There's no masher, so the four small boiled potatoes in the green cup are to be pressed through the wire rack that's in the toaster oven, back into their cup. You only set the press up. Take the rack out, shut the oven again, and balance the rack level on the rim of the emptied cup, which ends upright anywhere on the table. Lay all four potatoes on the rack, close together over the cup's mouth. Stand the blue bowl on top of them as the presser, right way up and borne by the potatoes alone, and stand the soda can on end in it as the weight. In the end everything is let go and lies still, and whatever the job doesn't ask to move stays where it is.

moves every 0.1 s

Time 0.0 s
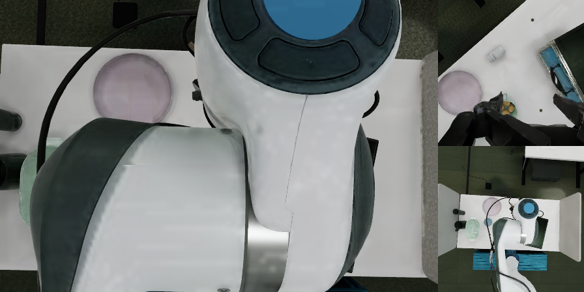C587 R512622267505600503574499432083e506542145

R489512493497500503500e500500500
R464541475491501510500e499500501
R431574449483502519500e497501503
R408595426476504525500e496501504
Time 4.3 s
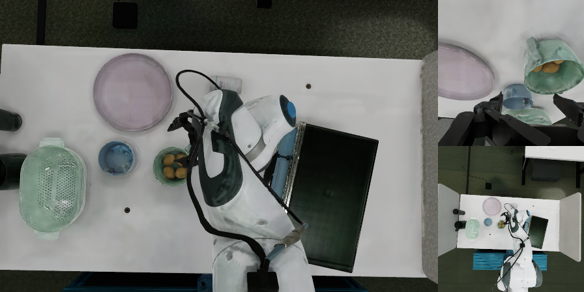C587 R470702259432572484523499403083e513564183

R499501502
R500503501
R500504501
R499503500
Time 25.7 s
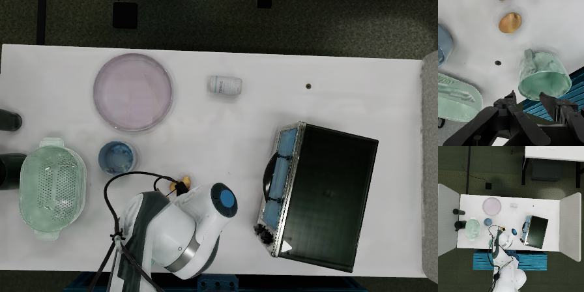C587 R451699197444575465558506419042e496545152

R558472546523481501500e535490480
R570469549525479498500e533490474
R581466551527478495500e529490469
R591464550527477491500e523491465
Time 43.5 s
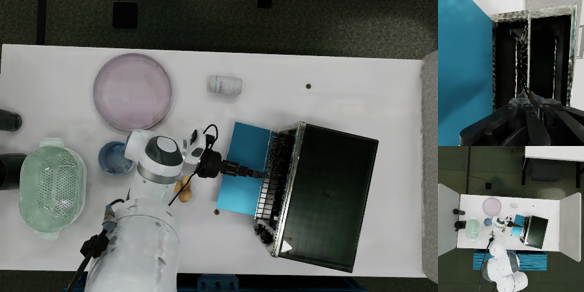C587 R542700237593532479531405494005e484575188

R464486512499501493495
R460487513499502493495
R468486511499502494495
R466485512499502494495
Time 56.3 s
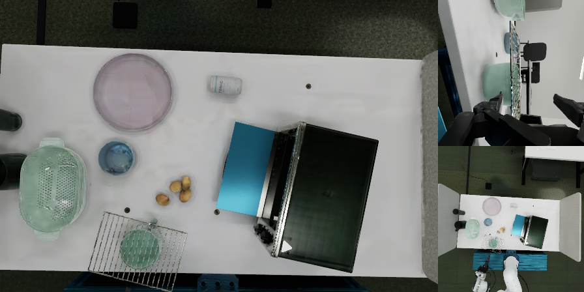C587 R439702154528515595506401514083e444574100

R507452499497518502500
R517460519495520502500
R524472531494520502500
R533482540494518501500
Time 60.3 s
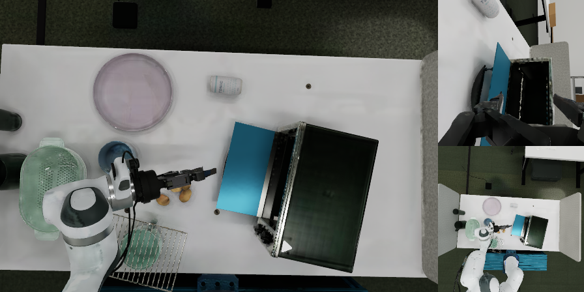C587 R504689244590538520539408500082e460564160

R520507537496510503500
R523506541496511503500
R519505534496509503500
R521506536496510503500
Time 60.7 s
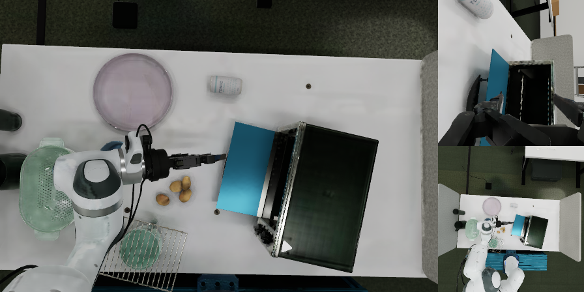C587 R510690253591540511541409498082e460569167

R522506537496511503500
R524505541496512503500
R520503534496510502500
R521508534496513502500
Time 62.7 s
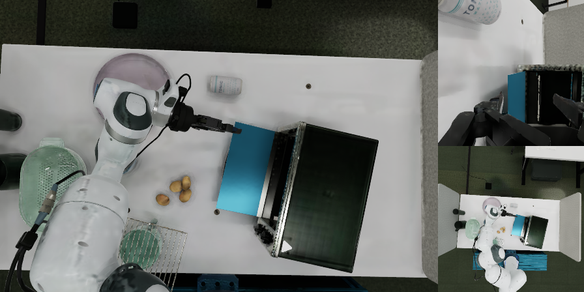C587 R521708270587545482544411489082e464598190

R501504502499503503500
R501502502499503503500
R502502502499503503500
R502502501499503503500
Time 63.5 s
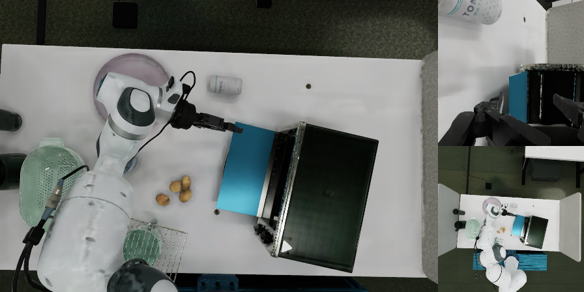C587 R522709271586547479546412489082e465599192

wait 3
R500498500
R500498500
R500498500
R508502498
R516507496
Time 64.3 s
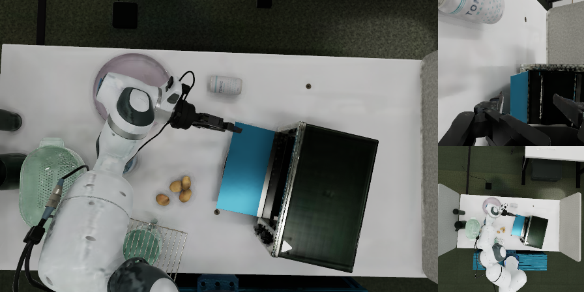C587 R521709271586547479546412490082e466600192

R520509495
R522510495
R520510498
R516508500
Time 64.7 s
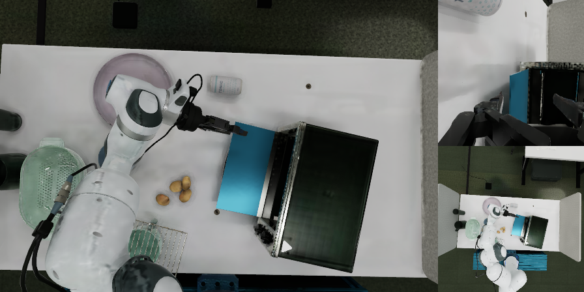C587 R526711268586546477545411490082e466600193

R513506501
R510505502
R509504502502498500500
R509504502502498500500
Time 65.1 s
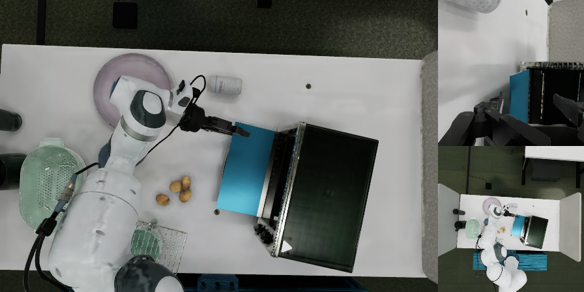C587 R527712268586546477545411490082e467600193

R508503503502498500500
R508503503502498500500
R508490503503498502500
R510478503503498503500
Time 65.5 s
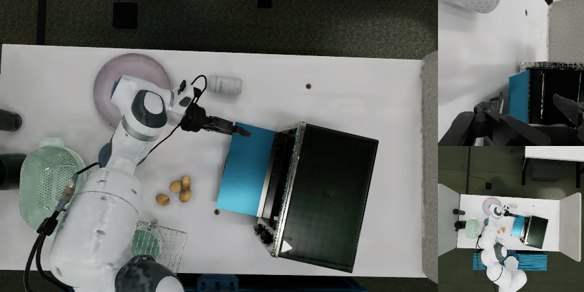C587 R528712268585547477545412490082e467599193

R513468500504498507500
R515461497504498510500
R519457493504498513500
R523454490504498514500
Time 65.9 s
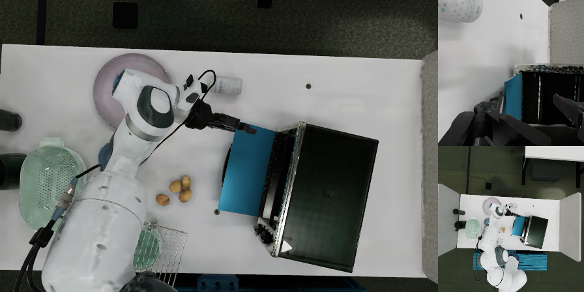C587 R531704270582554478552416488082e470590191

R528456488504498514500
R531459487504498514500
R534464486504498513500
R535468485504497513500
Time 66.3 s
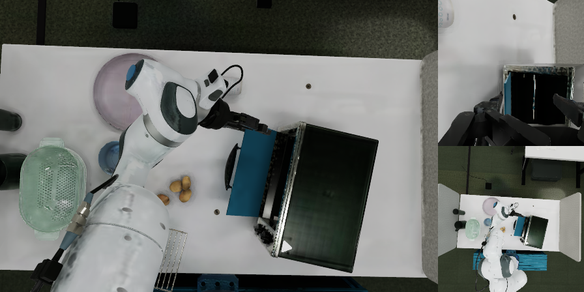C587 R538693268574565480563424485082e478575185

R537473485504497513500
R538476484504497512500
R539480483505497512500
R540482483505498512500
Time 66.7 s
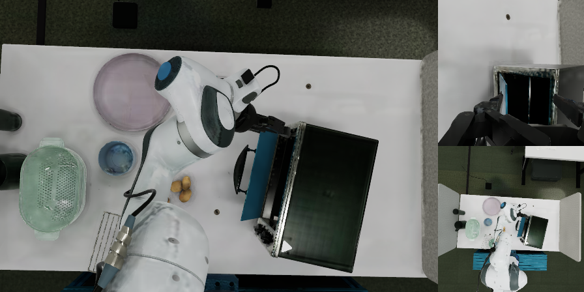C587 R549687266565574482572432482082e487565180

R540486482504498512500
R537490483504498512500
R526494485504498510500
R519498486504498509500
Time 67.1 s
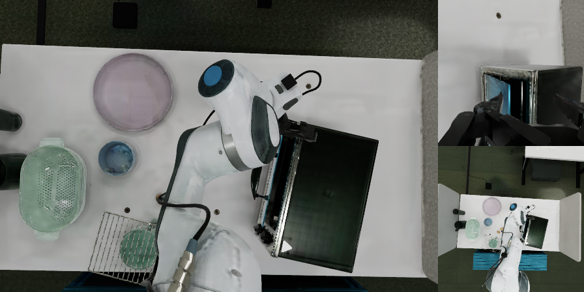C587 R562683263559579484577439481082e495559177

R512500488503498509500
R508501489503498508500
R507500490503499507500
R506501490503499507500
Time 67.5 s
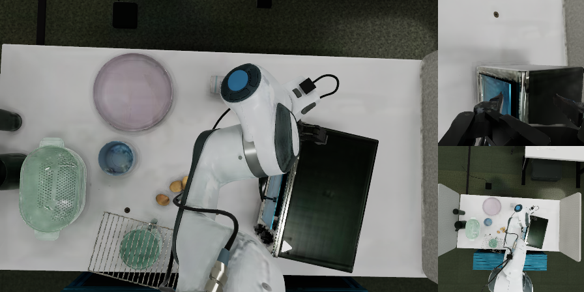C587 R566683262555582485580443481082e498558175

R504501490503499506500
R504501491503498506500
R502501491503498506500
R501500492503499506500
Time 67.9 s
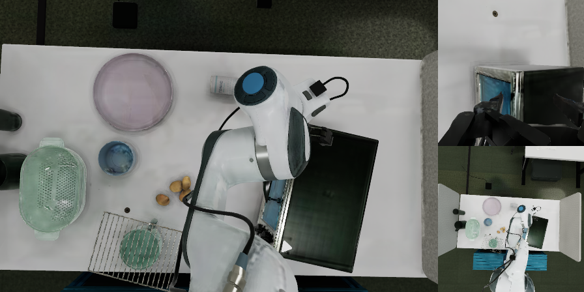C587 R569684262552584486582446481082e500557175

R502500491503499505500
R502500491502499504500
R502499491502499503500
R501499491502499503500
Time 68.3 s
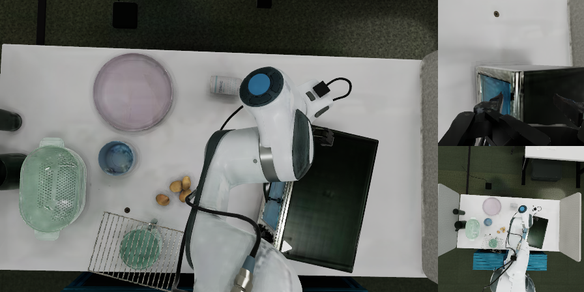C587 R569684262551585486583448480082e500556174

R501499491502499503500
R501499491502499503500
R501499491502499502500
R501499491
R501499492
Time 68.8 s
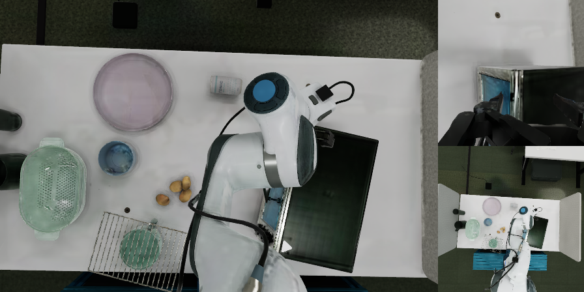C587 R569684261549587489584450479082e501555173

R502498493
R502499496
R502499498
R503500500
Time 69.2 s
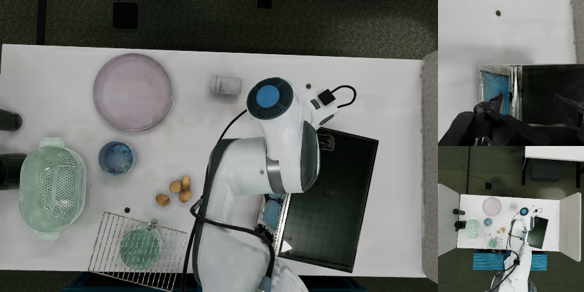C587 R568684259548587489585451479082e502554171

R503500501
R503500500
R503500500
R503500500
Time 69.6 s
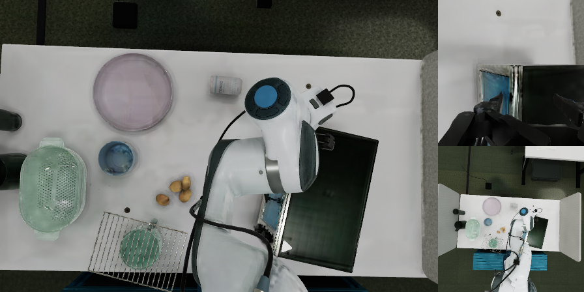C587 R568684259548587489585450481082e502554171

R503500500
R503500500
R503500500
R503500500
R490483503500501502500
R477466506501501505500
R472446508501501506469
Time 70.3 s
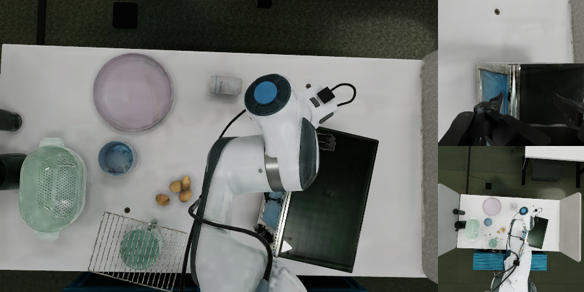C587 R568680259548586487584450480082e502553170

R468431511503500508469
R468446512504498508470
R470468510504497507487
R473489509503497506500
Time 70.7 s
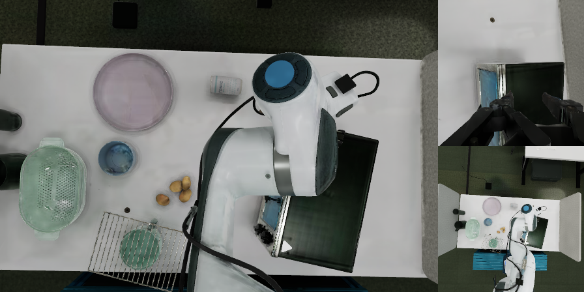C587 R566664259546588487585452478051e504549163

R475501508502497505500
R476505509501497505500
R476504509502497505500
R479503509502497505500
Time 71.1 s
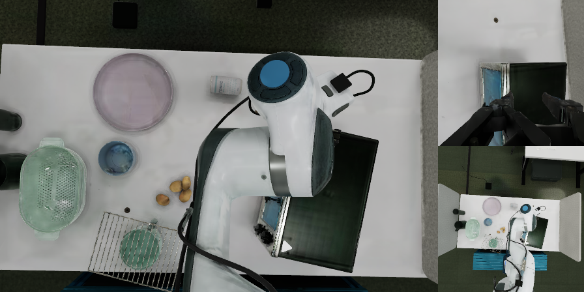C587 R564664260546588487586453479051e504549163

R485502507502498504500
R492501505502499503500
R498500504
R500499502
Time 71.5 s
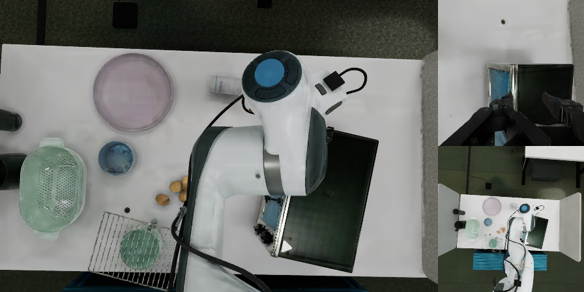C587 R560665261543590489587456480051e503549163

R501499501
R502499500
R502499499
R502499499
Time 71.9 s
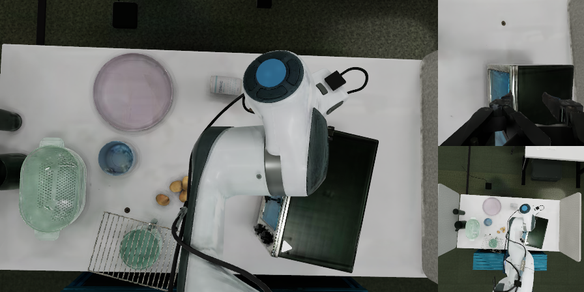C587 R560665262543590490587456480051e503549162

hold
hold
hold
hold
R491507500499497501500e499500501
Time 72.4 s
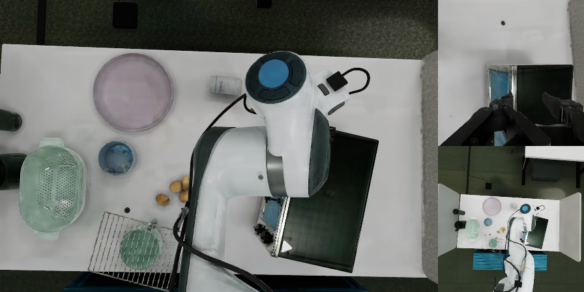C587 R560665262543590490588456480051e503549162

R469522502498490504500e497501501
R435544501496479509500e493501501
R398566496493468513500e489501501
R368582482492458516500e486501501
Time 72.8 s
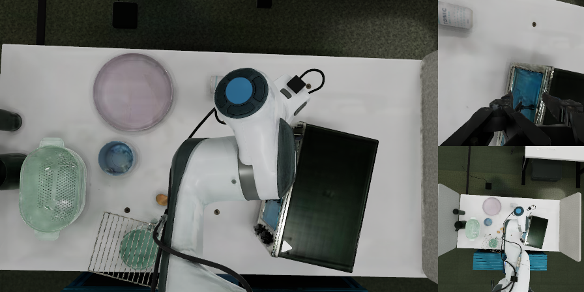C587 R540678263535594495594465502051e501549162

R401562481494469512500e489501500
R394564466493465513500e489501499
R387564451493459515500e488500498
R414548459494468512500e491500498
